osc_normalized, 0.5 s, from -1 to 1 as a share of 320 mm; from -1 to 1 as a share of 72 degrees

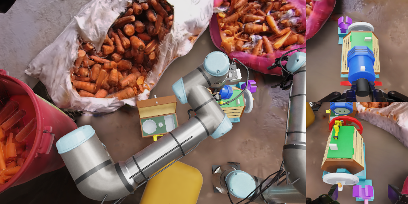R 483 -459 292, -4 54 -84, 100 7 0, 88. L 407 -170 355, 1 -26 -97, -100 -8 1, 25. Camera 136 112 1256, 24 -1 -97, -2 -100 1

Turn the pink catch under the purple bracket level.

[0.056, -0.074, -0.302, -0.106, -0.003, -0.001, -1.00, -0.160, 0.377, -0.140, 0.308, 0.033, 0.013, 1.00]
